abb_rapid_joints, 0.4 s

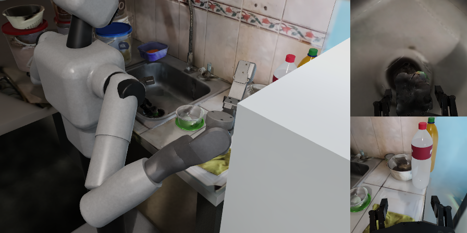R joints -49 30 91 -123 50 46 68, 252 -442 467, 90 35 -27, 36 -93 -2, 72. L joints 1 48 23 -101 -33 40 -14, 424 224 32, 52 -37 -77, -58 -82 0, 72. Camera -392 -858 949, 55 60 -58, 74 -67 0
T_ROB_R: MoveAbsJ [-49.1,29.6,91.0,-122.6,50.1,45.6,68.1], vmax, fine, tool0;
T_ROB_R: g_MoveTo 72.4;
T_ROB_L: MoveAbsJ [1.0,47.7,23.2,-101.1,-32.7,39.6,-14.4], vmax, fine, tool0;
T_ROB_L: g_MoveTo 72.4;

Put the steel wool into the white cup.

T_ROB_L: MoveAbsJ [0.8,47.2,23.7,-100.0,-32.2,38.6,-14.6], vmax, fine, tool0;
